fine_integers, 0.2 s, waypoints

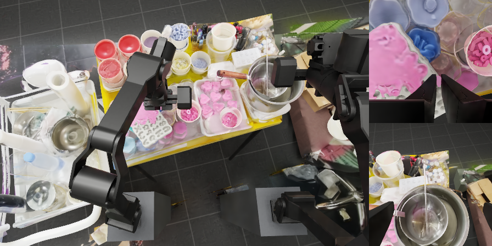R 346 -231 291, 76 0 -65, 0 -100 0, 86. L 309 127 115, 3 -2 -100, -3 -100 2, 3. Camera 34 59 820, 30 0 -95, -3 -100 -1
34563,-23060,29051,-28509,-37,-13128,8600,30859,12655,11515,31228,-405,465,312

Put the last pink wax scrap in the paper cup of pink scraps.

34563,-23060,29049,-28529,-8,-13115,8600,30456,6600,11762,30406,-3402,2681,0
